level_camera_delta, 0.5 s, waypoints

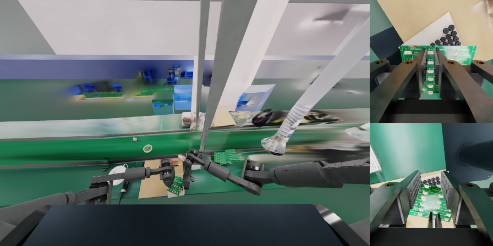R 20 839 254, 0 100 1, -13 1 -99, 29. L -96 872 263, 1 100 -1, 36 1 93, 9. Base. Camera 956, 0 68 73, 100 -1 0

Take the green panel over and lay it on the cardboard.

R534471499500508501501 L470505511501566500491 B500500500
